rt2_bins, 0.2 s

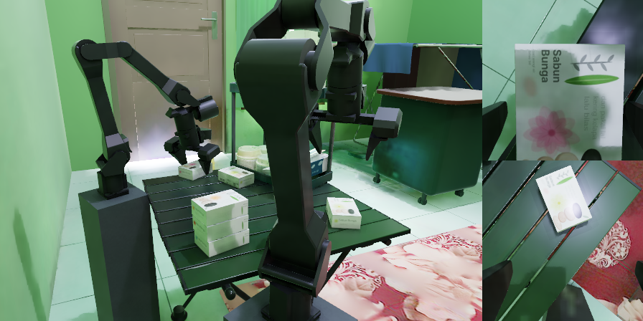R 240 -234 189, 33 11 -94, 31 -95 0, 86. L 254 276 20, 24 5 -97, 19 -98 0, 85. Camera -328 -551 373, 65 69 -31, 73 -69 0

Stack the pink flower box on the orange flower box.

0 128 128 128 128 128 128 0 127 128 129 128 128 128 3
